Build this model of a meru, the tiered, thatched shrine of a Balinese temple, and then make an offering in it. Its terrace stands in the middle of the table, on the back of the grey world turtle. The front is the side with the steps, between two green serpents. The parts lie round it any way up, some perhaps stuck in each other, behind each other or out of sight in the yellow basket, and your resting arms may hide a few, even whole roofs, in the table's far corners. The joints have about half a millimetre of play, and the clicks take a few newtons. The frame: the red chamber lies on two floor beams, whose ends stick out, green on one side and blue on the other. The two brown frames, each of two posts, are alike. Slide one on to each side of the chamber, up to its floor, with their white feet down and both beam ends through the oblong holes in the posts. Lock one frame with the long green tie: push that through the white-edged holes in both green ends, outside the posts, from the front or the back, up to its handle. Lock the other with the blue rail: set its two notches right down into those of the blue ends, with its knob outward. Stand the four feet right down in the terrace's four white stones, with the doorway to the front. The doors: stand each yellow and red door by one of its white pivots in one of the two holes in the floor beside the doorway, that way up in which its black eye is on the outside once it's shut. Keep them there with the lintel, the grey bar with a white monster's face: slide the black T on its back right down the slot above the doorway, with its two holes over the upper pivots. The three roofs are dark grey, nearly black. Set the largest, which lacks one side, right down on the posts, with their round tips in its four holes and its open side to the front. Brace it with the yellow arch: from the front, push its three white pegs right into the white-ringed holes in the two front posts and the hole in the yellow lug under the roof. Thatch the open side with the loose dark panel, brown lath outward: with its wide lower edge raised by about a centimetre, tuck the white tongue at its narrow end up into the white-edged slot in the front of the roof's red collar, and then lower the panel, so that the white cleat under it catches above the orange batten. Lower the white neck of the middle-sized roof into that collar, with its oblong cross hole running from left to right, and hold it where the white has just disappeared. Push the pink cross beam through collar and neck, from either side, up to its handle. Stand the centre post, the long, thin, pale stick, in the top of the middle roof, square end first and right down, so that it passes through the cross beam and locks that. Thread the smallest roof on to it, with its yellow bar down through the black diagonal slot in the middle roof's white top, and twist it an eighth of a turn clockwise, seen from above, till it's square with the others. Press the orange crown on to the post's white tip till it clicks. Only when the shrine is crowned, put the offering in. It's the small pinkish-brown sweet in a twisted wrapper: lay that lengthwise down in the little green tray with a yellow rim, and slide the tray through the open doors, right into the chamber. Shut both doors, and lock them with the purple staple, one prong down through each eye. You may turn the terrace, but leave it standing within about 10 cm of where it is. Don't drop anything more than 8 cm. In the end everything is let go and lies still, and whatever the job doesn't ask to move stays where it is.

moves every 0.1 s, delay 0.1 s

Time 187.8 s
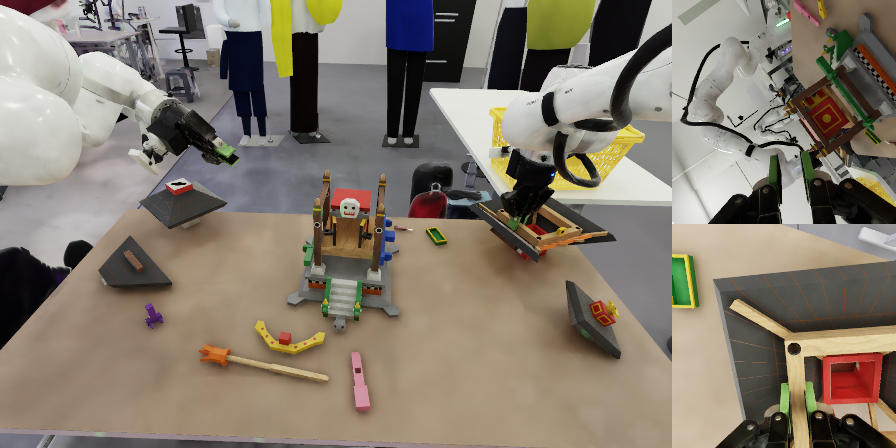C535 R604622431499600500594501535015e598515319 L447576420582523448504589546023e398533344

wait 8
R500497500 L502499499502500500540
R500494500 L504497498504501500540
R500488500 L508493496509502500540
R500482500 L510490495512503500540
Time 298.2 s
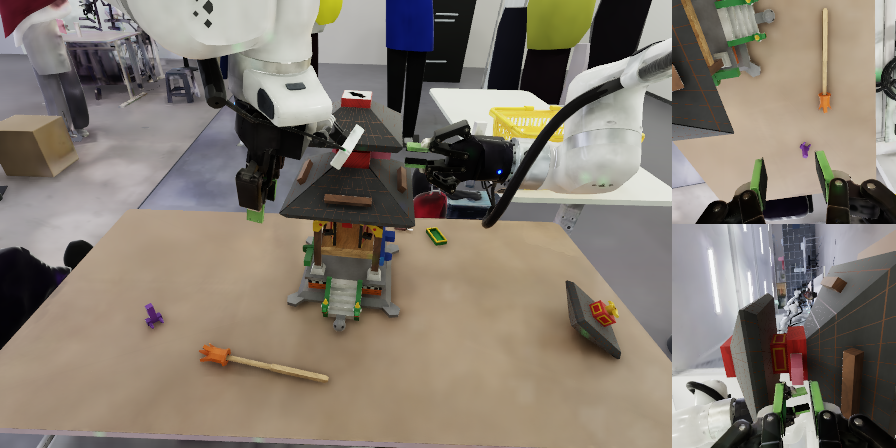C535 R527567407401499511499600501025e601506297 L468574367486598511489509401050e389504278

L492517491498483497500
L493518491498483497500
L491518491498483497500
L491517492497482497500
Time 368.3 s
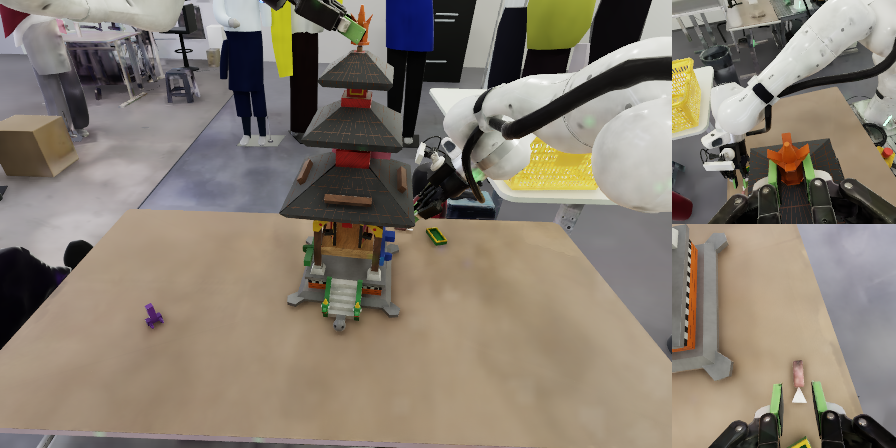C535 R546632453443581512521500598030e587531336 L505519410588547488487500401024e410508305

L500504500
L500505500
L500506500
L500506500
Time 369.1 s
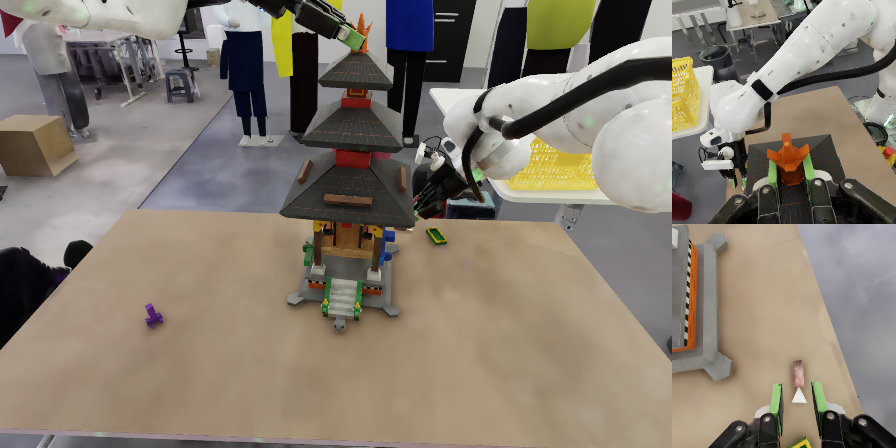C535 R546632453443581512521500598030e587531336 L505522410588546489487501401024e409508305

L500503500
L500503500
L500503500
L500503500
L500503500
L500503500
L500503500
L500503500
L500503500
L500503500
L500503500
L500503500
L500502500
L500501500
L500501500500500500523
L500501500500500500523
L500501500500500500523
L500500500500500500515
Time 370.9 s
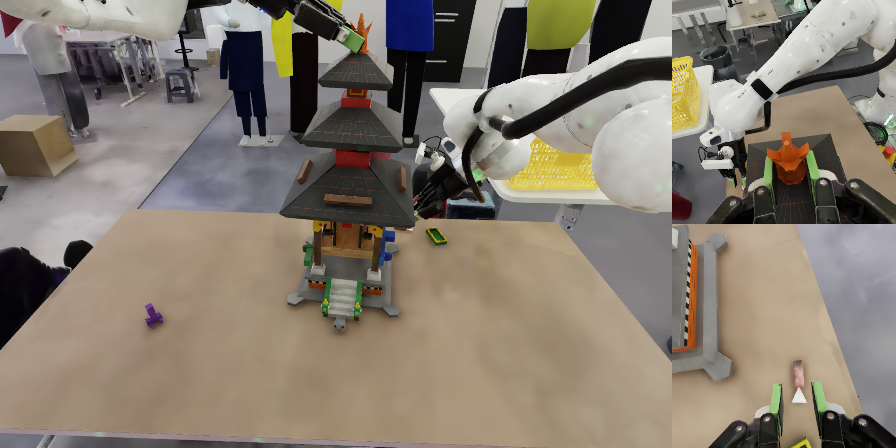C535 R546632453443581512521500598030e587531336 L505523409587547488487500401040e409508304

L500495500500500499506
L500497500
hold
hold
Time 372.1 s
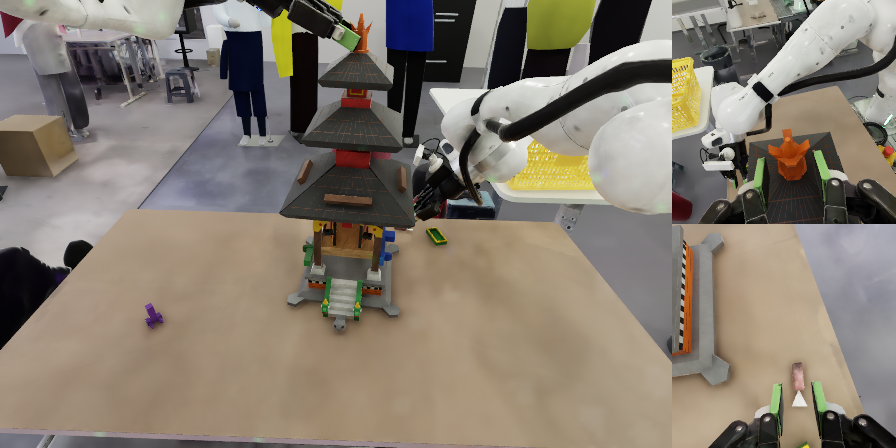C535 R544634454443581513523501597030e586532336 L504521410588546488487501401046e409508305

R493509502500503499500 L487493501
R496507502 L491495500
R496506501 L493497500
R496506502 L493497500
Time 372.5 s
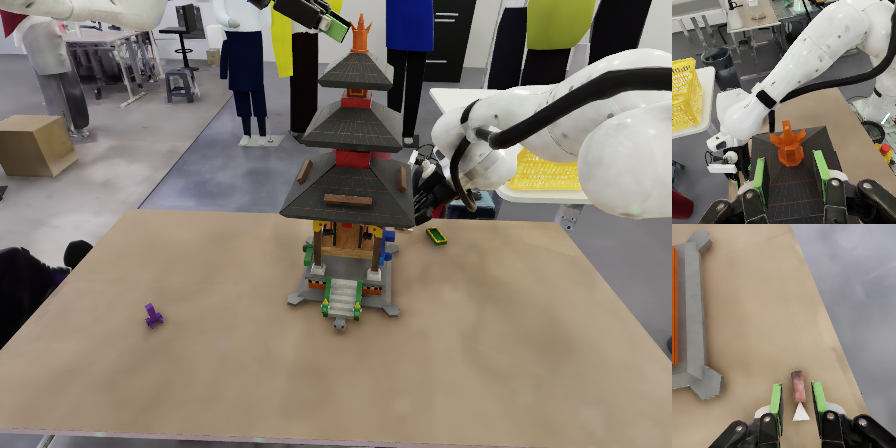C535 R542638454445582514526501596030e584534337 L499518411588546488486501401046e408508305

R496506502 L492497500
R496505502 L493497500
R497504502 L496498500
R497504502
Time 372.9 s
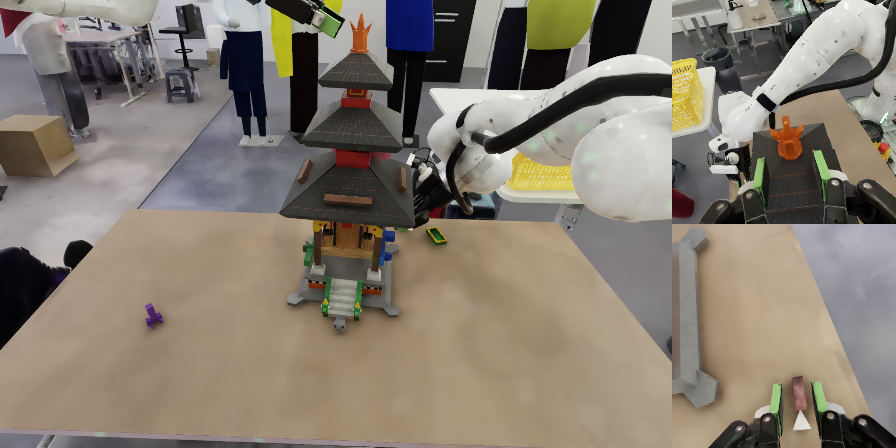C535 R540640455445582514526501596030e584535338 L497517411588546488486501401046e407508305

R498502501
hold
R500499500501501500470
R500500500501501500470
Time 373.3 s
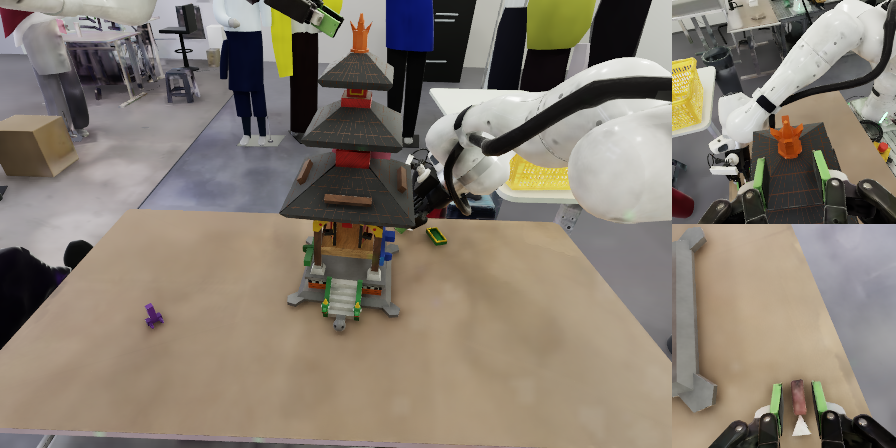C535 R540641455445582515527501596026e584535339 L497517411588546488486500401046e407508305

R500500499501500500474
R500499499500500500484
R501499500500500500489
R501500500500500500489
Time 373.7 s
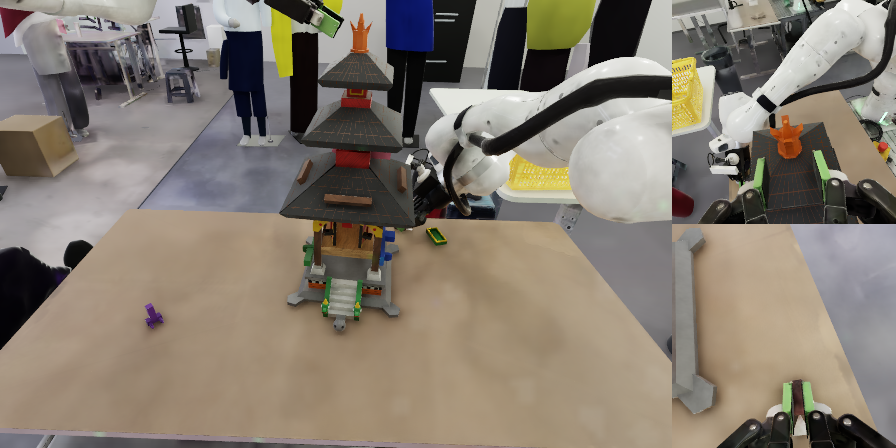C535 R540641455445582515527500596011e584535338 L497517411588546488486500401046e407508305

R500501500500500500489
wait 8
R500497500
R500495500
R501489499
R501485498
R503484497499503500490
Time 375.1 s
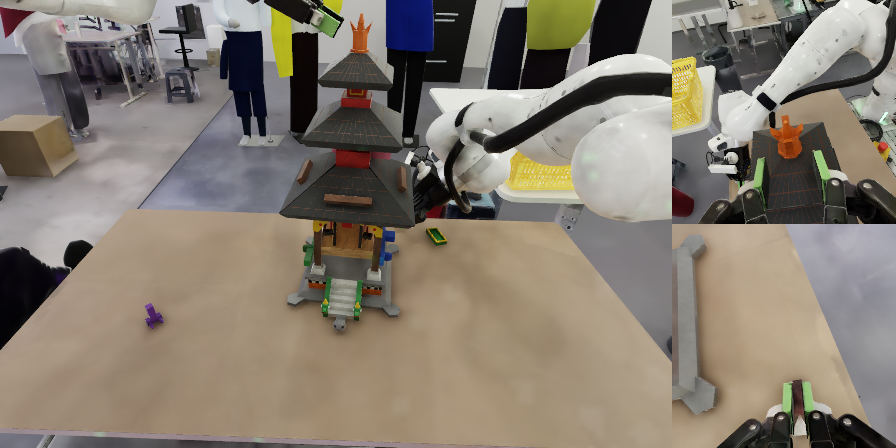C535 R540637456444581516527500596011e584534337 L497517411588546488487500401046e407508305

R506487497498505500490
R509494495497510501490
R511497495496514501490
R513499494497516501490
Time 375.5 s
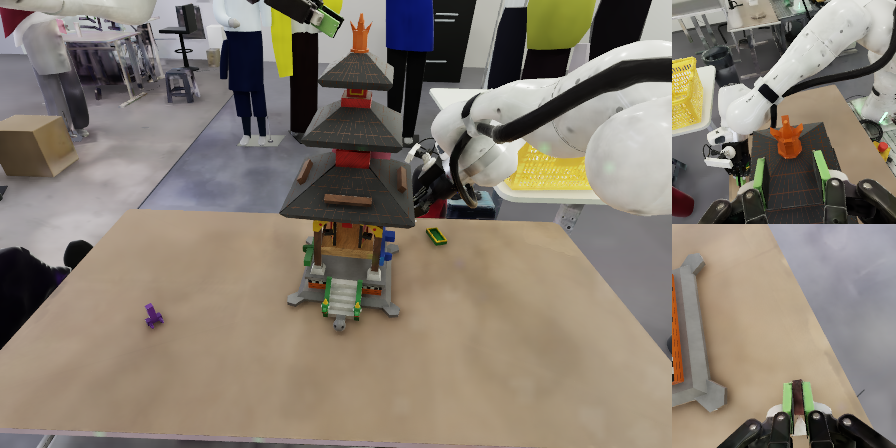C535 R543634455445581521541504591011e585530334 L497517411588546488487500401046e407508305

R513498494497517501490
R513499494496517502490
R513500494496516502490
R512499495497515502490
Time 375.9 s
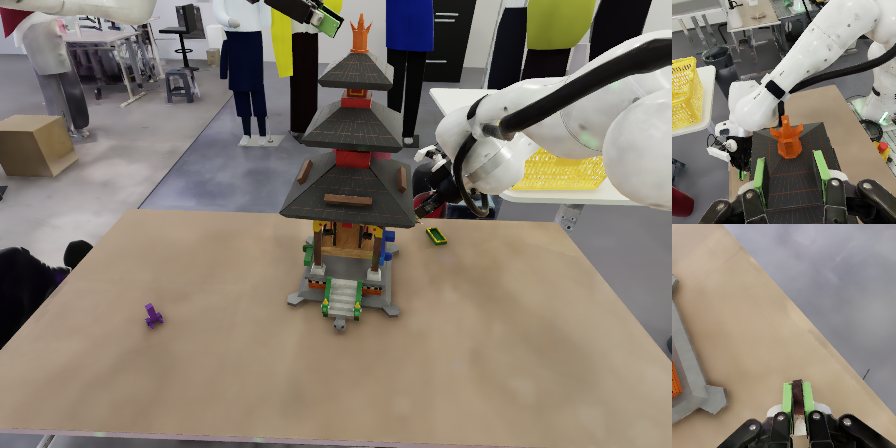C535 R548633454449581529562511578011e585526330 L497517411588546488487500401046e407508305

R512499494497515501490
R512499493496516501490
R513500494496517502490
R514500494496517502490
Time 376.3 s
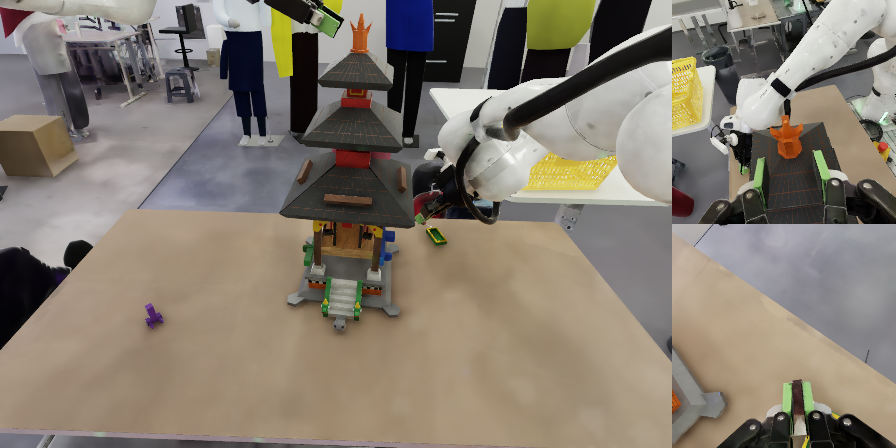C535 R553633452455582536578516560011e584523327 L497517411588546488487500401046e407508305

R514500494496517502490
R507498496498510500490
R506499496498508500490
R508500496497510501490
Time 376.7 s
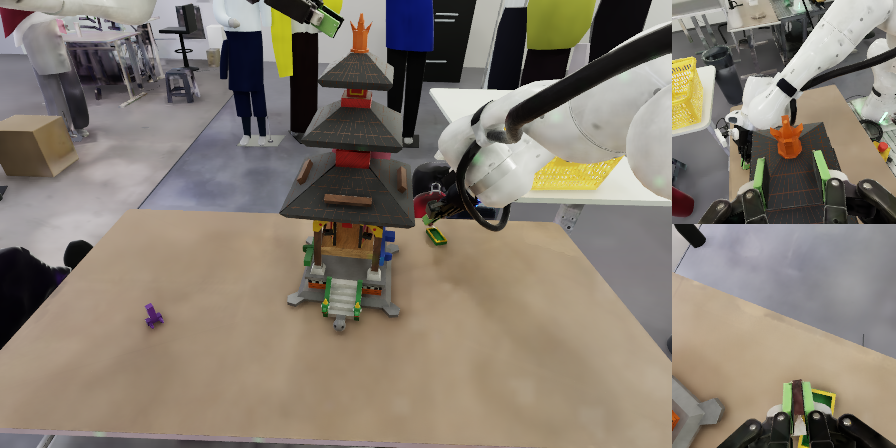C535 R557633451461582541588520544011e584522325 L497517411588546488487500401046e407508305

R510500496498510501490
R507498496498509501490
R507499496498509501490
R507500496498508500490
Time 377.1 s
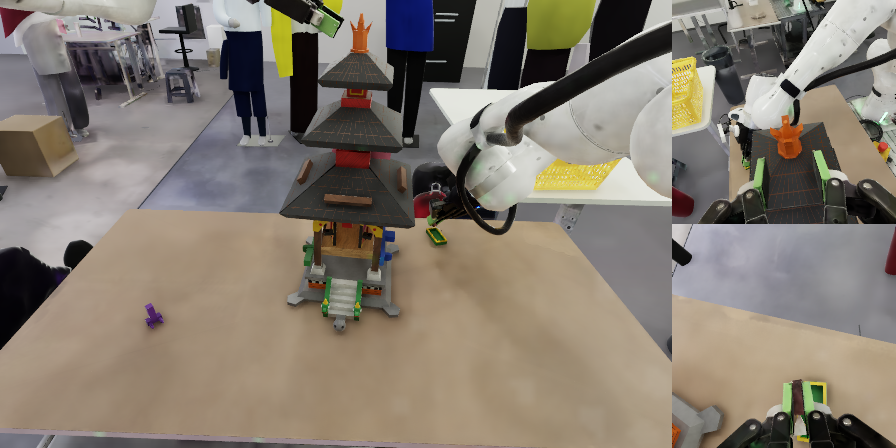C535 R560633450465583544593523530011e583521324 L497517411588546488487500401046e407508305

R506500496498506500490
R504499497498505500490
R504499498499503500490
R502499498
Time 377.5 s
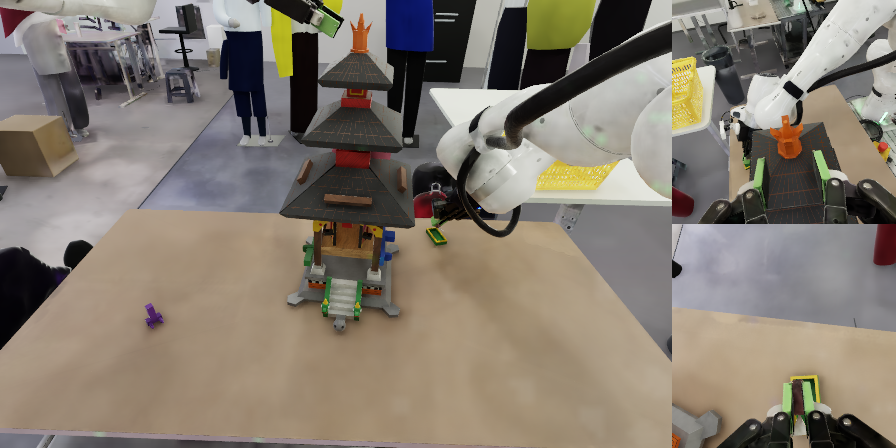C535 R562633449468584545594524522011e583521323 L497517411588546488487500401046e407508305

R500500498
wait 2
R501502499
R501505499
R501507499
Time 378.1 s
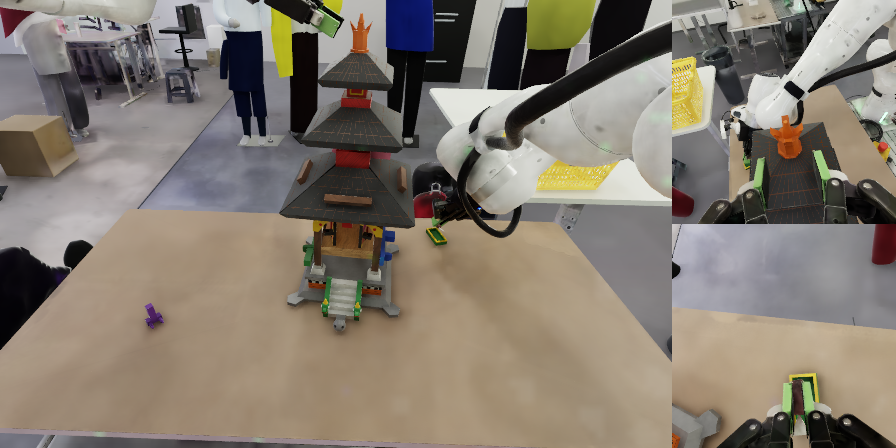C535 R562633449468584544595524522011e583521323 L497517411588546488487500401046e407508305

R501508500
R500507501
R500505501
R500504502
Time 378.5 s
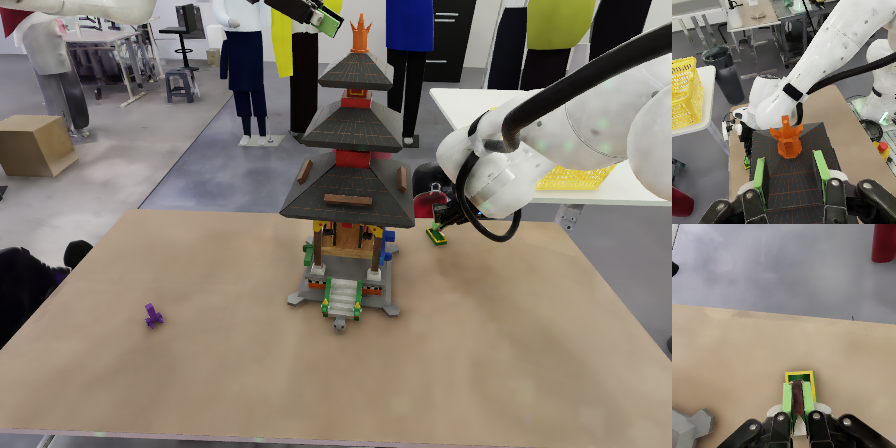C535 R563636448469584544595524522011e583521323 L497517411588546488487500401046e407508305

R500503502
R500502502
hold
hold
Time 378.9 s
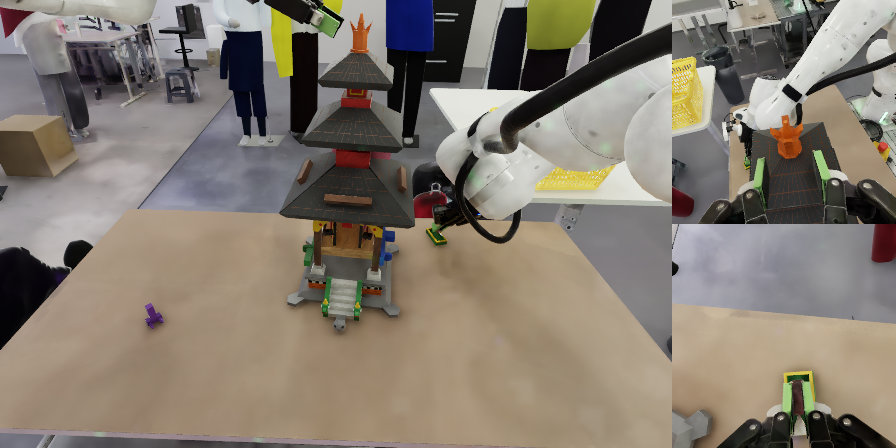C535 R563636448468584544595524522011e582522324 L497517411588546488487500401046e407508305

R499501501
R498501502
R498501501
R498500501
hold
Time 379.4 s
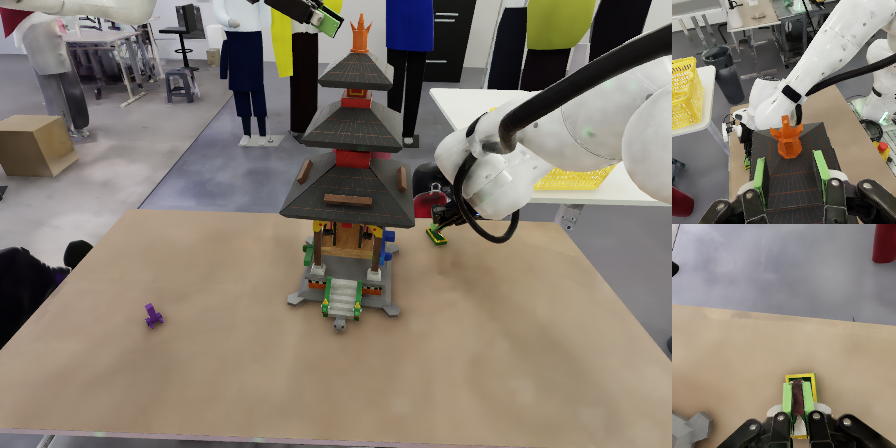C535 R562637449468584545595524522011e582522324 L497517411588546488487500401046e407508305

hold
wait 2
R500500500500500501514
R500500500500500501511
R500500500500500500511
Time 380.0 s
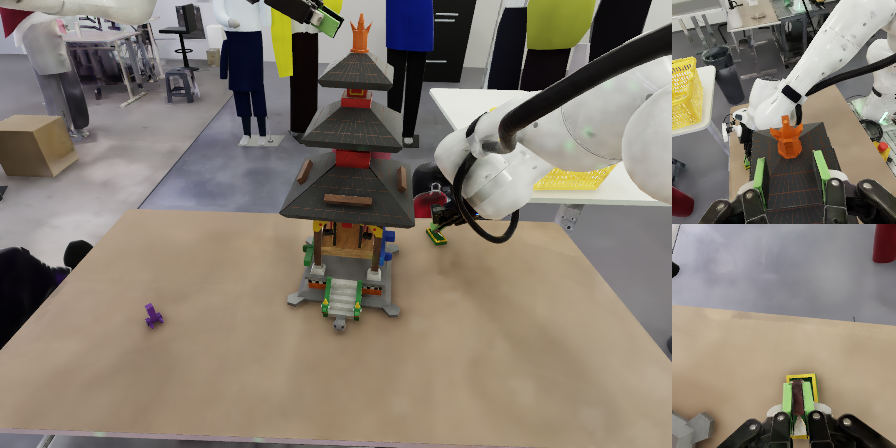C535 R562637449468584545594524522020e582522324 L497517411588546488487500401046e407508305

hold
hold
hold
hold
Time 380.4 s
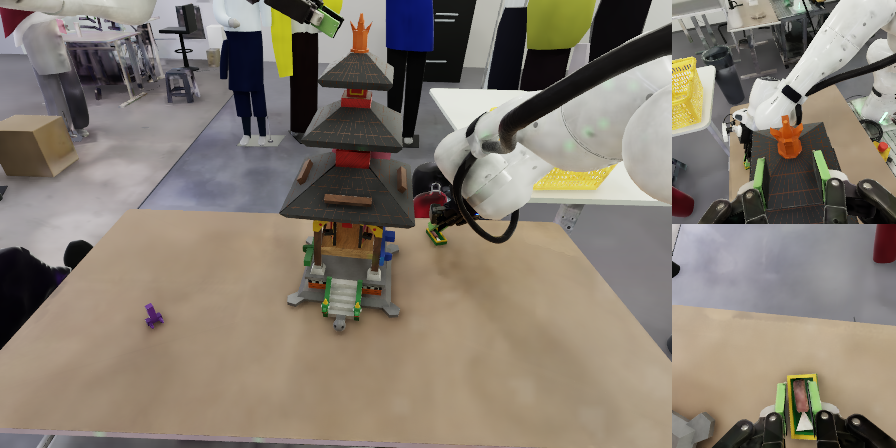C535 R562637449468584545594524522022e583521324 L497517411588546488487500401046e407508305

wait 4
R501498498
R502496497
R505488493
R506483490
R505484489
R504489491
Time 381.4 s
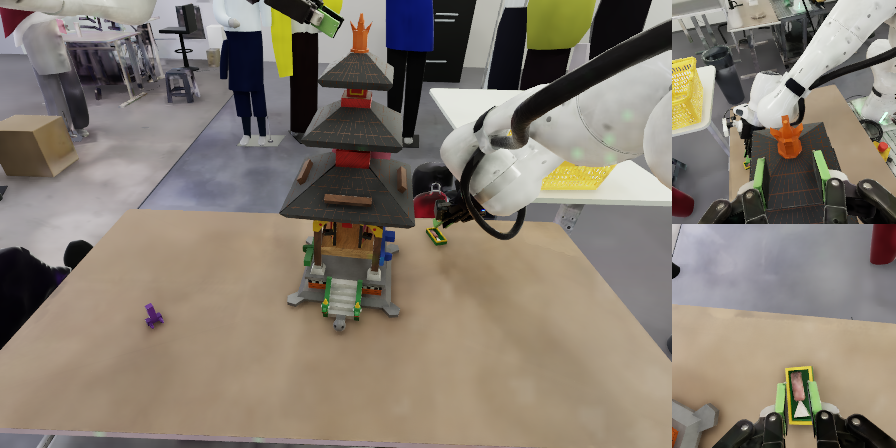C535 R564631446468583545595524522022e584519321 L497517411588546488487500401046e407508305

R502496496
R500498499
hold
hold
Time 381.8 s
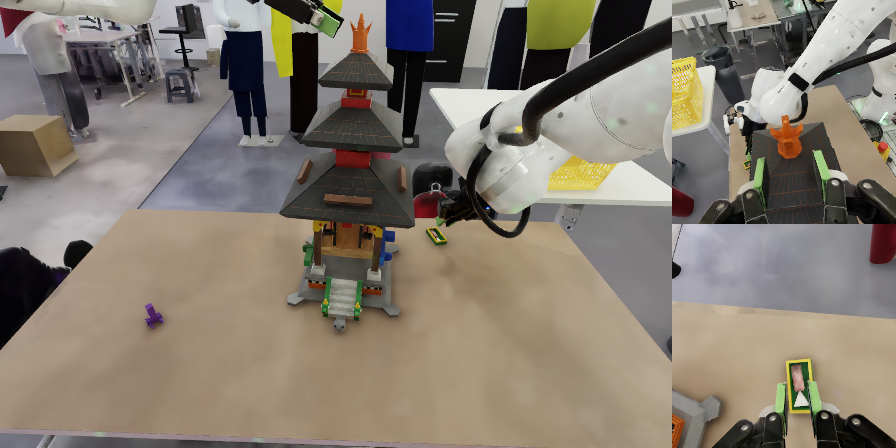C535 R565630445468584545595524522022e585517319 L497517411588546488487500401046e407508305

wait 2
R500500499498499499500
R500501498497499498500
R500502496493498496520
R501504494490497494520
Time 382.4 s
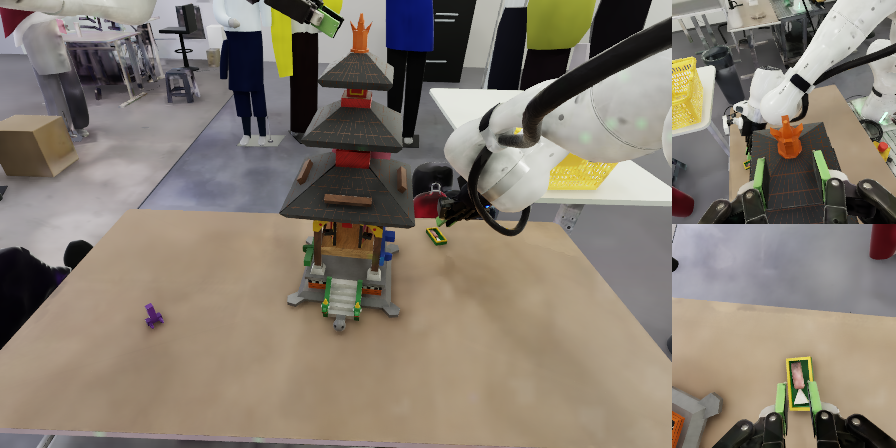C535 R565630444470586540595522523026e584517319 L497517411588546488487500401046e407508305

R502504494487497492517
R502504495487498492507
R501503497491499495500
R501503497493498495500
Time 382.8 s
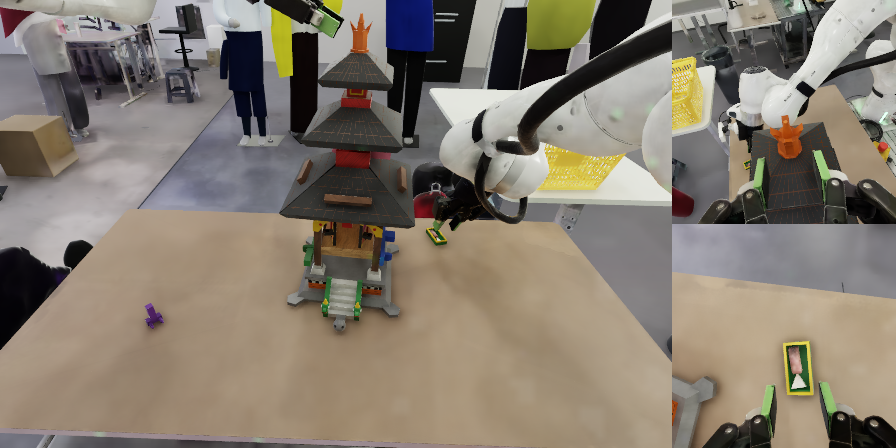C535 R565632442477594526596517523043e582519320 L497517411588546488487500401046e407508305

R502504495491497494500
R501502496492498495500
R500501500495499497500
R502501499
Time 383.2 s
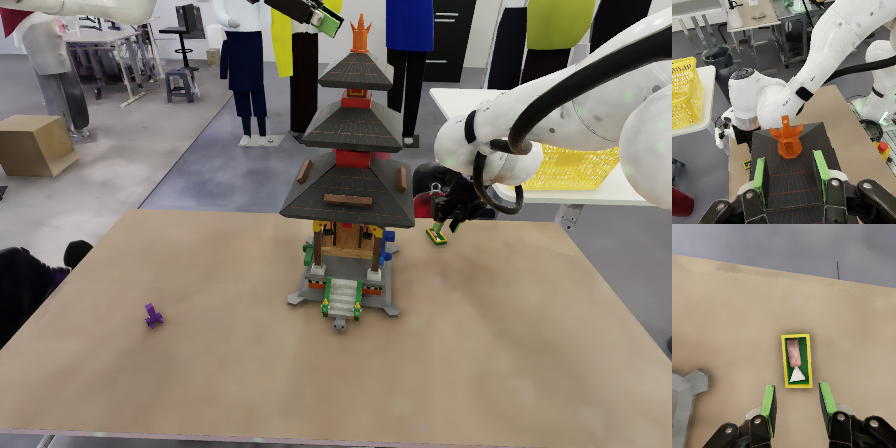C535 R565633440483597515596514524043e580521322 L497517411588546488487500401046e407508305

hold
hold
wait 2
R499504501
R499508501
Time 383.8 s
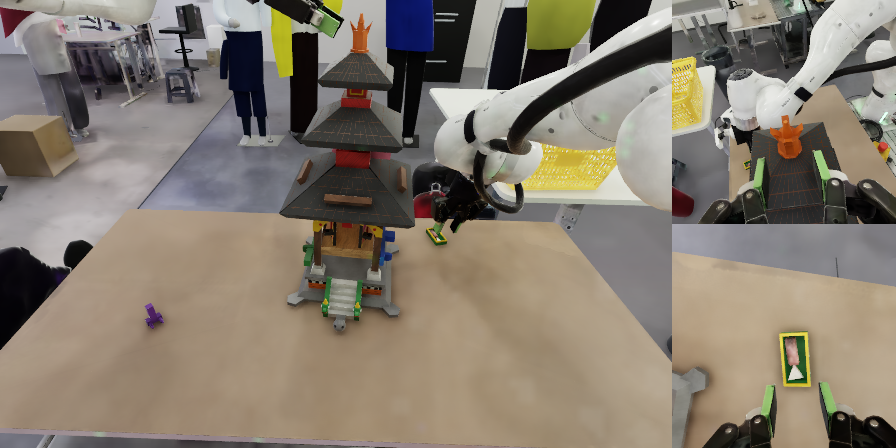C535 R566633440483598514596513524043e580521322 L497517411588546488487500401046e407508305

R498512503
R497511504
R497509504
R498507503
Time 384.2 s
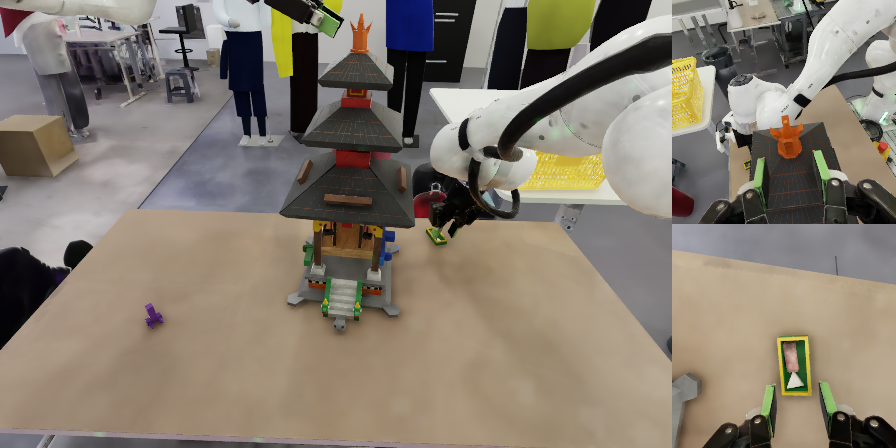C535 R565638441484598513596513524043e579523324 L497517411588546488487500401046e407508305

R498507502
R498508502
R498507502
R498505502
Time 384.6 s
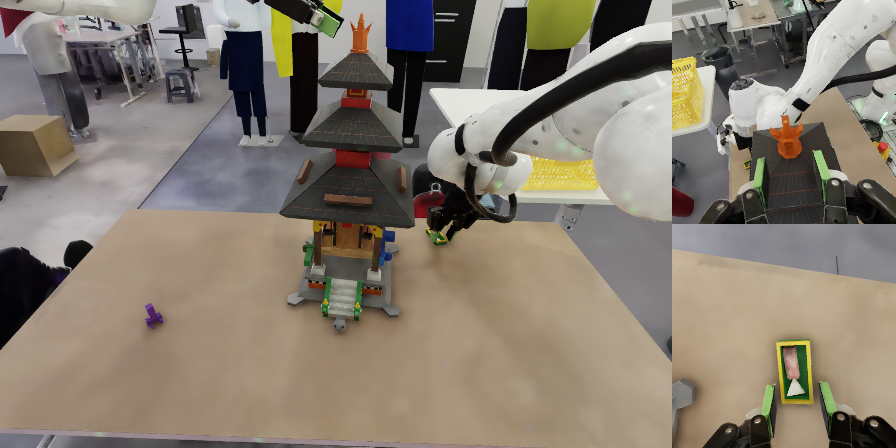C535 R564641441484598513596513524043e578524325 L497517411588546488487500401046e407508305

R499503502
R499501502
hold
R499500501500500500460
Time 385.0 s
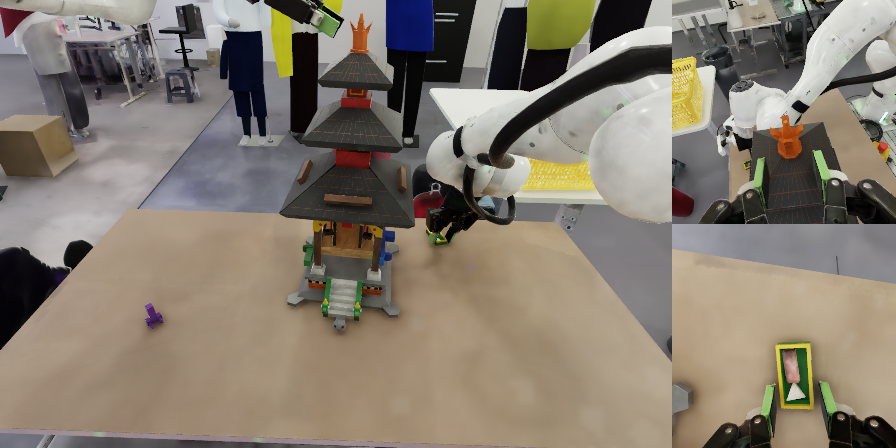C535 R564641441484598514596513524043e578525326 L497517411588546488487500401046e407508305

R499501501500500500460
R499501501500500500461
R500500500500500500470
R500500500500500500470
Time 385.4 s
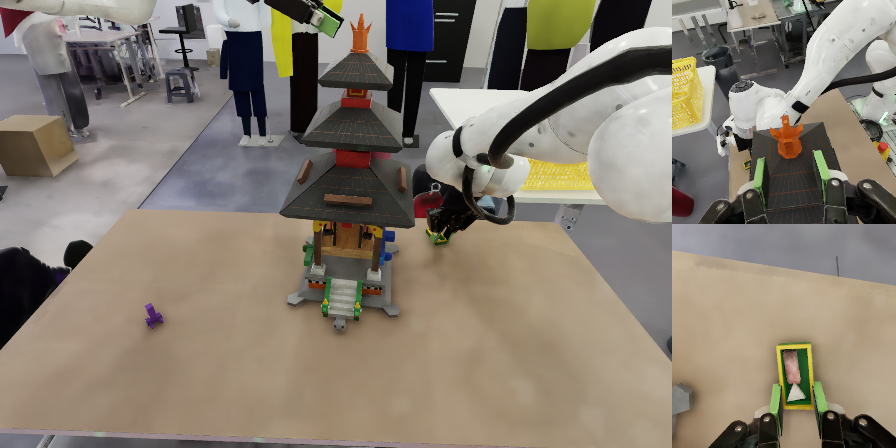C535 R564641441484598514596513524030e578525326 L497517411588546488487500401046e407508305

R500500500500500500470
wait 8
R500498500 L496500497502501501500
R500495500 L492499494505501502500
R500488500 L485498486510503504500
R500483499 L481498481513504505500
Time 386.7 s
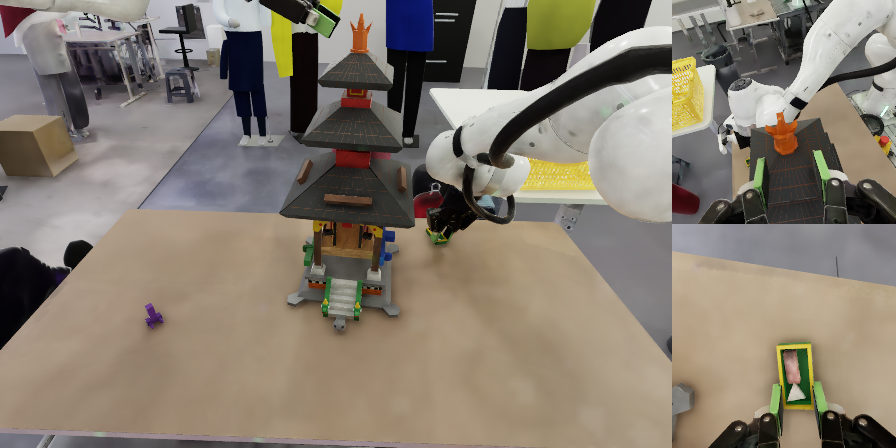C535 R564640442484598514596513524030e579524325 L493516408586550490484508402046e403507302

R500480495500497501490 L481501479515505506500
R500480491500494501490 L484503480516505507500
R500480483501489501490 L491506481516506507500
R500480478502486501490 L494507481516506507500
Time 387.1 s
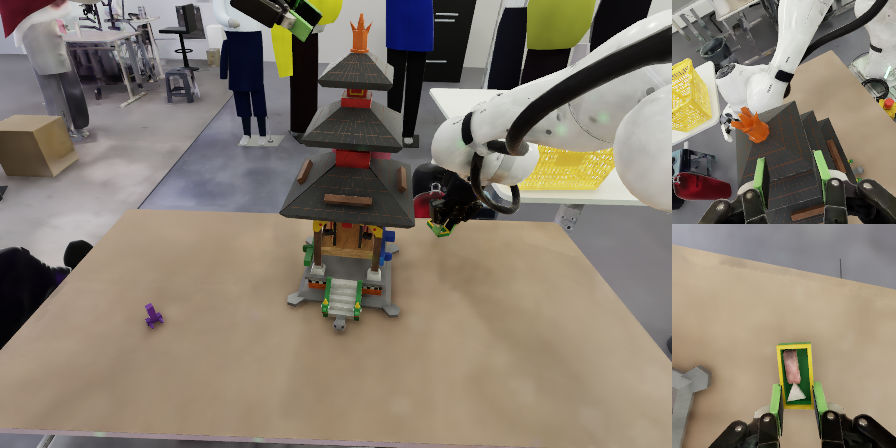C535 R564632439482597513594513533030e582520321 L487517400580559495474528408046e392505294

R499482476502485502490 L499510483515506506500
R499484478502485502490 L502511483515506506500
R499484477501484502490 L505512484515507506500
R499483475501484502490 L507512484515507506500
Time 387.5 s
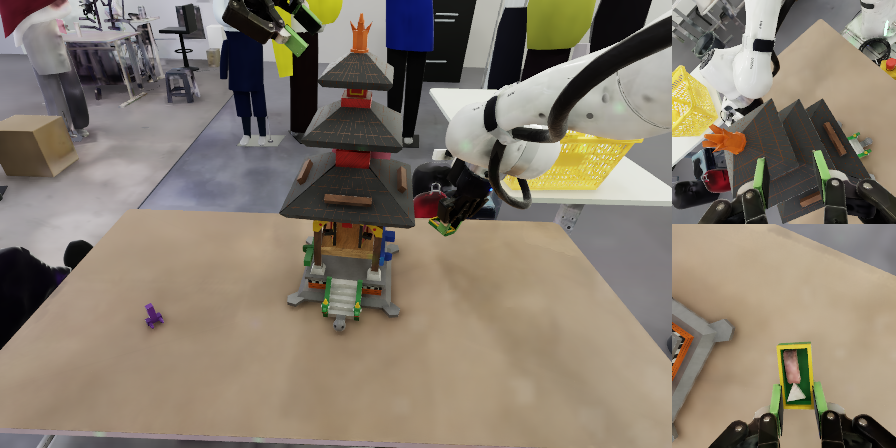C535 R563625429477597511583514554030e587513313 L488521392575567501461545420046e385505287

R500481475502484502490 L510512483514507506500
R500482475502483502490 L512514483514506506500
R499483475501483502490 L514515484513506506500
R499482476501484502490 L514515484513507506500
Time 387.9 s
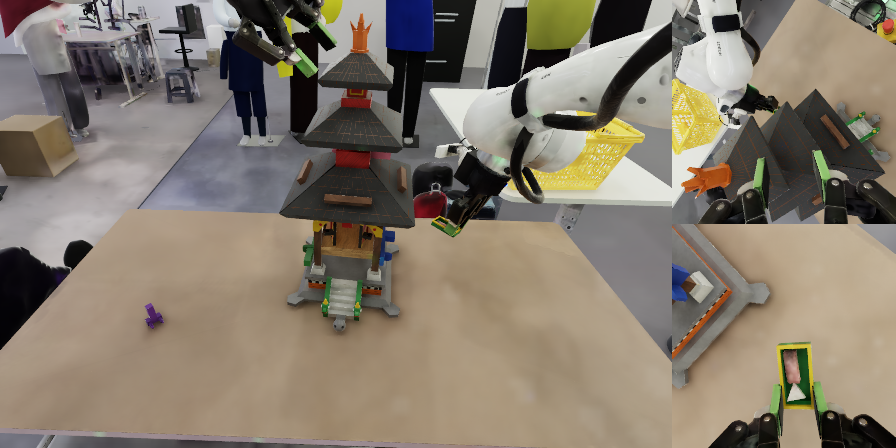C535 R563617419472596507567514573030e593509305 L493526385569572508449556435046e381506283

R500483477502484502490 L514515484513507506500
R499484476502485502490 L515515483513507506500
R499484476501484502490 L517518481514507506500
R499483476501483502490 L517519481514508506500
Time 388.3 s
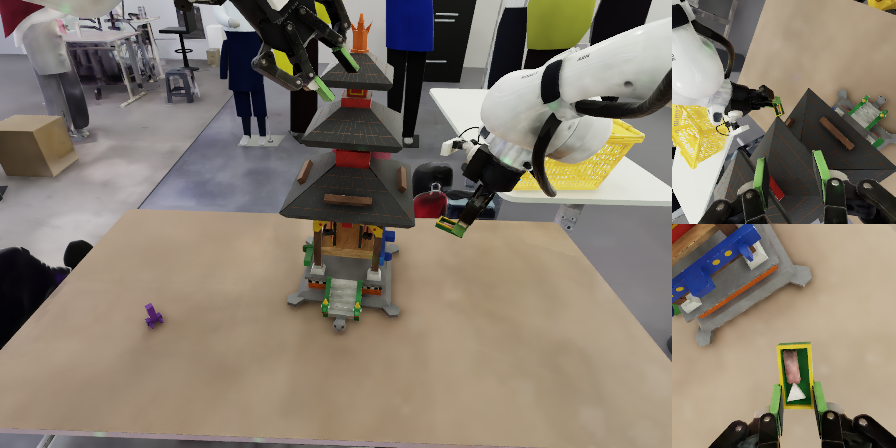C535 R562611410469595502548513587030e599506297 L500532378564576514437562453046e380506280

R500482476501484502490 L518520481515508506500
R500482475502484502490 L517520482515508507500
R499483475502484502490 L516519483514507507500
R499484477501485502490 L514519484513507506500
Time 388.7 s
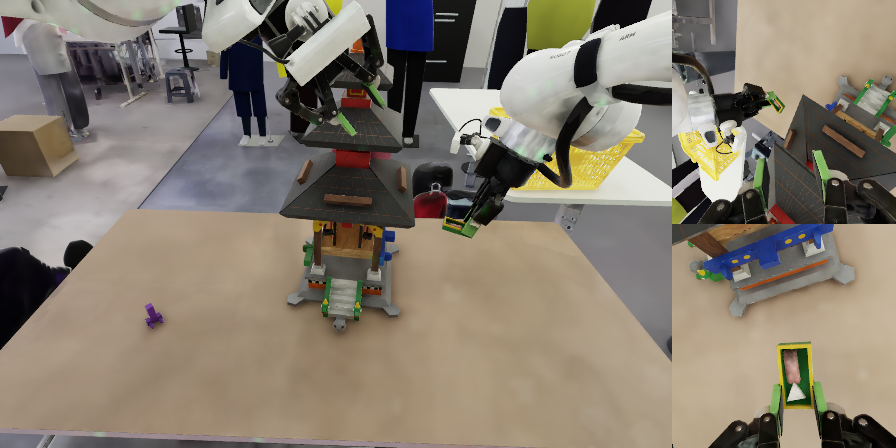C535 R562603400467594497525512596030e603504290 L508540369558578523426562476046e379506277

R499484477501484502490 L512517487514507506500
R499483476502483502490 L512517488514507506500
R499482474502483502490 L512516489513507506500
R499482474501484502490 L512516490513507506500
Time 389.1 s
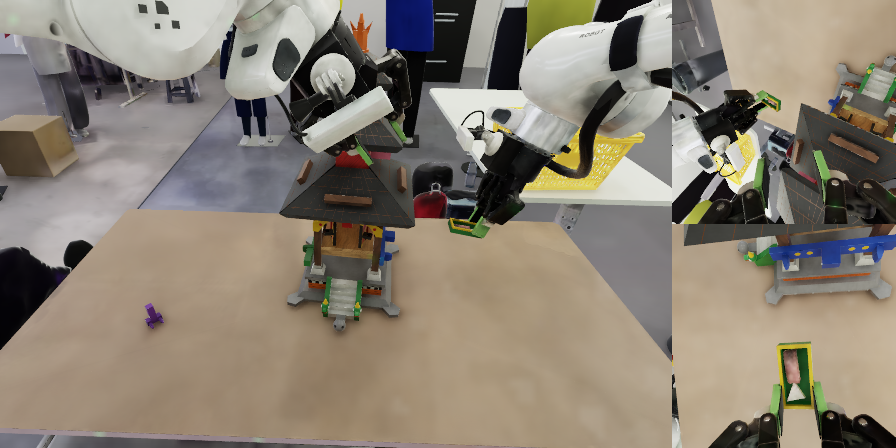C535 R562596391466594491500509600030e608503283 L513547363554578532419558497046e380506275

R499482476501484502490 L513516492514508506500
R499482476501483502490 L515515492515508506500
R500483476501484502490 L514513494514508505500
R500484477501485502490 L514511495514508505500
